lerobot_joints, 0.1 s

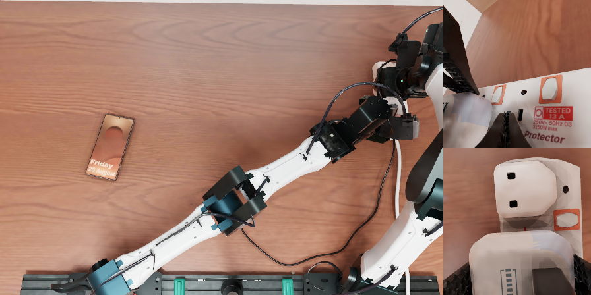R joints -17 120 93 -41 -7 -17, 470 -383 74, 38 -1 -93, 0 -100 1, 65. L joints -58 175 162 -6 -1 45, 418 -388 61, 51 -78 -36, -73 -18 -67, 0. Camera 31 35 888, 32 -1 -95, 1 -100 1
{"right_j1.pos": -17.1, "right_j2.pos": 120.5, "right_j3.pos": 92.8, "right_j4.pos": -40.9, "right_j5.pos": -6.5, "right_j6.pos": -16.9, "right_grip.pos": 68, "left_j1.pos": -58.4, "left_j2.pos": 175.3, "left_j3.pos": 161.8, "left_j4.pos": -6.4, "left_j5.pos": -0.6, "left_j6.pos": 45.2, "left_grip.pos": 0}

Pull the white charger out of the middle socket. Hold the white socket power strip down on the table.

{"right_j1.pos": -16.5, "right_j2.pos": 119.4, "right_j3.pos": 95.1, "right_j4.pos": -42.1, "right_j5.pos": -8.5, "right_j6.pos": -17.0, "right_grip.pos": 62, "left_j1.pos": -57.9, "left_j2.pos": 177.2, "left_j3.pos": 162.8, "left_j4.pos": -8.9, "left_j5.pos": 0.0, "left_j6.pos": 45.1, "left_grip.pos": 0}
